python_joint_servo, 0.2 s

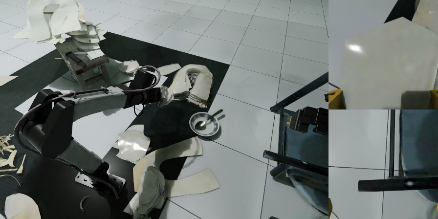R joints -4 73 95 -84 1 2, 259 -330 298, 46 -5 -89, -10 -99 0, 93. L joints -17 82 52 -14 -16 -31, 390 241 139, 74 8 -67, 28 -94 20, 68. Camera -116 -7 701, 61 21 -77, 32 -95 -1
right.servo_j([-0.073, 1.279, 1.654, -1.472, 0.020, 0.028])
right.gripper.move(0.093)
left.servo_j([-0.298, 1.439, 0.905, -0.249, -0.286, -0.549])
left.gripper.move(0.068)

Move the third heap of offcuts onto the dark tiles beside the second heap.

left.servo_j([-0.255, 1.416, 0.761, -0.156, 0.055, -0.210])
left.gripper.move(0.063)
